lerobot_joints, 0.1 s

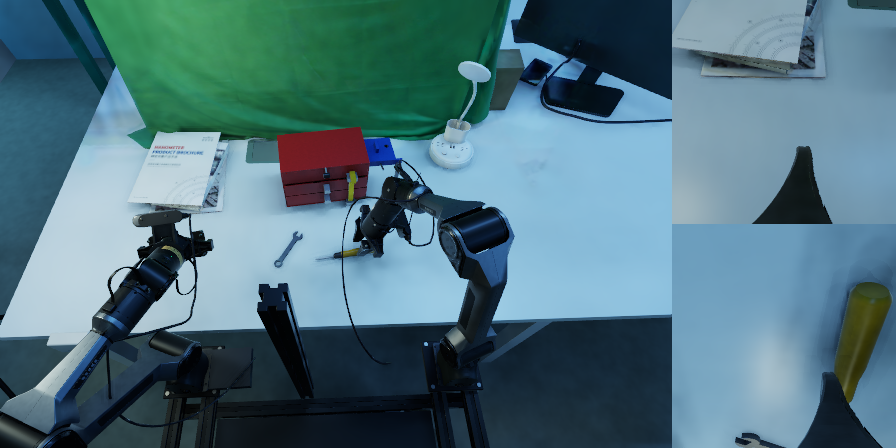R joints 23 105 -62 27 50 83, 285 -100 47, -8 34 -94, -98 -19 1, 38. L joints -23 40 -27 36 39 -45, 233 299 190, 76 9 -65, 12 -99 -1, 59. Camera -199 -25 914, 54 -1 -84, -2 -100 0
{"right_j1.pos": 22.5, "right_j2.pos": 105.4, "right_j3.pos": -61.8, "right_j4.pos": 26.6, "right_j5.pos": 49.8, "right_j6.pos": 83.2, "right_grip.pos": 38, "left_j1.pos": -23.5, "left_j2.pos": 40.2, "left_j3.pos": -27.3, "left_j4.pos": 35.7, "left_j5.pos": 38.6, "left_j6.pos": -45.1, "left_grip.pos": 60}

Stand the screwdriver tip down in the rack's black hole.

{"right_j1.pos": 22.8, "right_j2.pos": 108.3, "right_j3.pos": -58.6, "right_j4.pos": 29.0, "right_j5.pos": 43.3, "right_j6.pos": 79.0, "right_grip.pos": 38, "left_j1.pos": -23.9, "left_j2.pos": 39.9, "left_j3.pos": -27.7, "left_j4.pos": 35.8, "left_j5.pos": 39.3, "left_j6.pos": -45.2, "left_grip.pos": 60}
